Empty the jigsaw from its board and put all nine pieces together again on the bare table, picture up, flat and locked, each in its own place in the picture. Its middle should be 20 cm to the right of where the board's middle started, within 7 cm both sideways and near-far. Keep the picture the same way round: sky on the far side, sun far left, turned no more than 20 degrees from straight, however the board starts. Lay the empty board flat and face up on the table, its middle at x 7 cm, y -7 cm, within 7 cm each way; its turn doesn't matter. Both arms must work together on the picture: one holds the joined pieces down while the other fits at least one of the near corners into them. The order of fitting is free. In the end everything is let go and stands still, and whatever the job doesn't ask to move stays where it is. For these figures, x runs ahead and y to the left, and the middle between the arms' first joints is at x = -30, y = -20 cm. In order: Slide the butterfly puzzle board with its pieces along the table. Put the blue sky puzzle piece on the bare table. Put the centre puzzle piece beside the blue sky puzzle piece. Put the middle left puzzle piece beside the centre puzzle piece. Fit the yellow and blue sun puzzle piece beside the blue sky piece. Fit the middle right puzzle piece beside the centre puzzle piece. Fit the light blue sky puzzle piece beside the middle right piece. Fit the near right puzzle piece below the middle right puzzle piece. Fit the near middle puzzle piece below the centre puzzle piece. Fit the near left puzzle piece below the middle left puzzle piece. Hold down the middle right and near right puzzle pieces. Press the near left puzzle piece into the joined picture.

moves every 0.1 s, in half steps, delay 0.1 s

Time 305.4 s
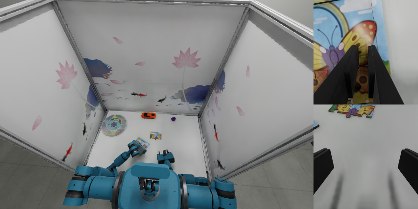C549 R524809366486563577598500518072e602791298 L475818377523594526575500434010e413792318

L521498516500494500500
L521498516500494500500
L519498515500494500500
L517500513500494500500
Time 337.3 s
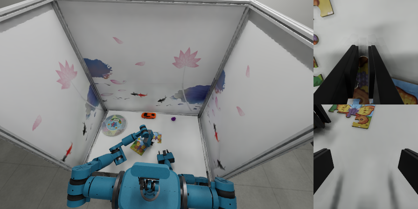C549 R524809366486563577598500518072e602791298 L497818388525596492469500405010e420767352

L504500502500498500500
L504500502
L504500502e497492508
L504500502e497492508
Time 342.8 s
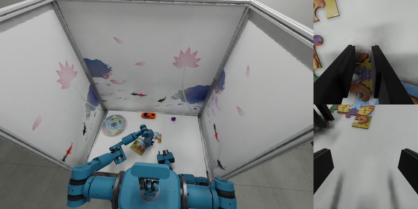C549 R524809366486563577598500518072e602791298 L498818389525596492470500405017e420766353

L502504500
hold
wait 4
L502502500
L502504498
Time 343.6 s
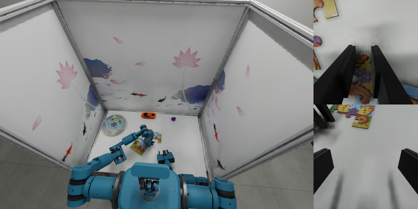C549 R524809366486563577598500518072e602791298 L498819389525596492470500405016e420766353

L502504498
L502504500
L502504500
hold
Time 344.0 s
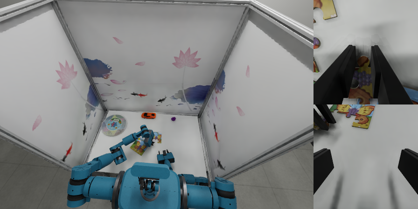C549 R524809366486563577598500518072e602791298 L498819388525596492470500405016e420766353

L500504500
hold
hold
hold
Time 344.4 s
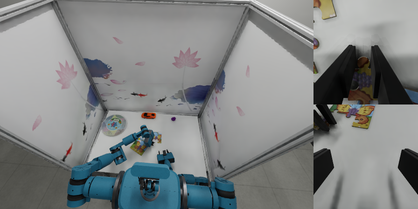C549 R524809366486563577598500518072e602791298 L498820388525596492470500405016e420767353

hold
hold
L500500500500500500491
L500500500500500500491
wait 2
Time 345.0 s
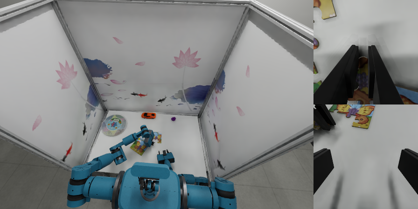C549 R524809366486563577598500518072e602791298 L498820388525596492470500405010e420766353

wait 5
L498500500
L498496502
L500490502
L502486500
L502490500
hold
hold
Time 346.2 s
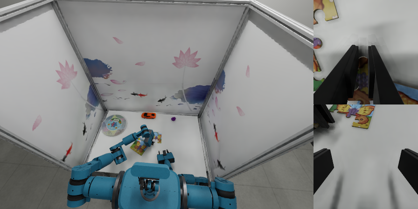C549 R524809366486563577598500518072e602791298 L498818388525597492470500405010e421766353

hold
L500498500
L500494498
L510496505500496500500
L521500512500492500500
L523500514500494500500
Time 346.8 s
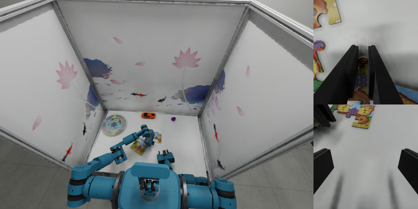C549 R524809366486563577598500518072e602791298 L501818390525596493473500404010e423765353

L523500514500494500500
L521500512500494500500
L519498511500494500500
L517498511
